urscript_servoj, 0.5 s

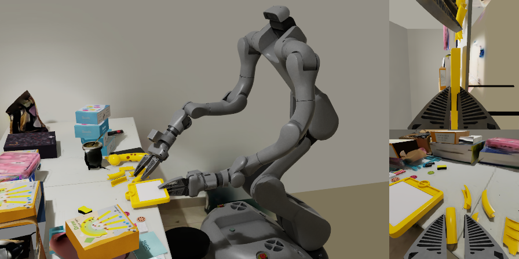R joints -46 -3 -16 -96 -4 -45 14, 644 -31 23, 72 35 -60, 43 -90 0, 42. L joints 48 18 51 -67 46 34 43, 593 144 28, 100 0 0, 0 0 -100, 13. Base. Camera 1014 1697 881, -32 -88 -34, -94 34 0
servoj([-0.8071, -0.0500, -0.2711, -1.6695, -0.0756, -0.7817, 0.2367]) # right
rq_move(166) # right
servoj([0.8375, 0.3176, 0.8873, -1.1760, 0.8061, 0.5967, 0.7571]) # left
rq_move(227) # left
set_base([0.000, 0.000, 0.0000])

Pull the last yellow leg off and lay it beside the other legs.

servoj([-0.8476, -0.0744, -0.2668, -1.8989, -0.0783, -0.9617, 0.2586]) # right
rq_move(163) # right
servoj([0.8010, 0.2564, 0.8874, -1.0247, 0.7855, 0.5357, 0.8251]) # left
rq_move(170) # left
